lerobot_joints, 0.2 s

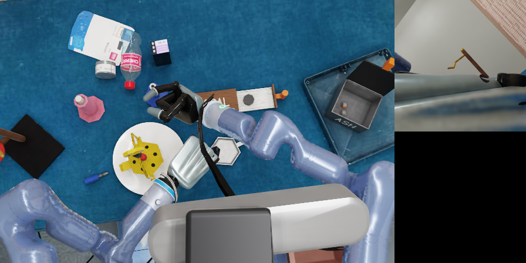R joints 59 -95 60 -79 65 42 -59, 455 99 239, -2 95 30, 71 22 -67, 39, tips -34 80 132, -33 140 133, -28 83 92, -42 84 79, -72 97 92. L joints -76 -95 1 -120 43 82 64, 317 -9 170, 2 -21 -98, 63 -75 17, 29, tips 17 81 124, 14 132 126, 15 85 84, 29 85 71, 58 99 87. Camera 239 3 1121, 16 -1 -99, -6 -100 0
{"right_j1.pos": 58.5, "right_j2.pos": -94.9, "right_j3.pos": 60.3, "right_j4.pos": -79.3, "right_j5.pos": 64.9, "right_j6.pos": 41.8, "right_j7.pos": -58.8, "right_grip.pos": 42, "right_thumb_x.pos": -34.3, "right_thumb_y.pos": 80.4, "right_thumb_z.pos": 131.5, "right_index_x.pos": -32.7, "right_index_y.pos": 139.6, "right_index_z.pos": 132.7, "right_middle_x.pos": -27.8, "right_middle_y.pos": 83.3, "right_middle_z.pos": 91.9, "right_ring_x.pos": -42.0, "right_ring_y.pos": 84.3, "right_ring_z.pos": 78.6, "right_little_x.pos": -71.6, "right_little_y.pos": 97.4, "right_little_z.pos": 92.4, "left_j1.pos": -75.5, "left_j2.pos": -95.5, "left_j3.pos": 0.7, "left_j4.pos": -120.0, "left_j5.pos": 42.8, "left_j6.pos": 81.6, "left_j7.pos": 63.9, "left_grip.pos": 31, "left_thumb_x.pos": 16.8, "left_thumb_y.pos": 80.6, "left_thumb_z.pos": 124.0, "left_index_x.pos": 14.5, "left_index_y.pos": 132.2, "left_index_z.pos": 126.3, "left_middle_x.pos": 15.0, "left_middle_y.pos": 84.9, "left_middle_z.pos": 84.4, "left_ring_x.pos": 29.2, "left_ring_y.pos": 85.2, "left_ring_z.pos": 71.0, "left_little_x.pos": 57.8, "left_little_y.pos": 98.8, "left_little_z.pos": 87.3}

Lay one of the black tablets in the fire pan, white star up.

{"right_j1.pos": 58.5, "right_j2.pos": -94.9, "right_j3.pos": 60.3, "right_j4.pos": -79.3, "right_j5.pos": 64.9, "right_j6.pos": 41.8, "right_j7.pos": -58.8, "right_grip.pos": 50, "right_thumb_x.pos": -34.3, "right_thumb_y.pos": 80.5, "right_thumb_z.pos": 131.5, "right_index_x.pos": -32.7, "right_index_y.pos": 139.5, "right_index_z.pos": 132.7, "right_middle_x.pos": -27.8, "right_middle_y.pos": 83.3, "right_middle_z.pos": 91.9, "right_ring_x.pos": -42.0, "right_ring_y.pos": 84.3, "right_ring_z.pos": 78.6, "right_little_x.pos": -71.6, "right_little_y.pos": 97.5, "right_little_z.pos": 92.5, "left_j1.pos": -78.8, "left_j2.pos": -101.3, "left_j3.pos": -1.3, "left_j4.pos": -113.0, "left_j5.pos": 37.5, "left_j6.pos": 79.2, "left_j7.pos": 65.9, "left_grip.pos": 0, "left_thumb_x.pos": 16.9, "left_thumb_y.pos": 80.3, "left_thumb_z.pos": 124.1, "left_index_x.pos": 14.5, "left_index_y.pos": 132.1, "left_index_z.pos": 126.2, "left_middle_x.pos": 15.0, "left_middle_y.pos": 84.9, "left_middle_z.pos": 84.4, "left_ring_x.pos": 29.2, "left_ring_y.pos": 85.2, "left_ring_z.pos": 71.0, "left_little_x.pos": 57.8, "left_little_y.pos": 98.7, "left_little_z.pos": 87.2}
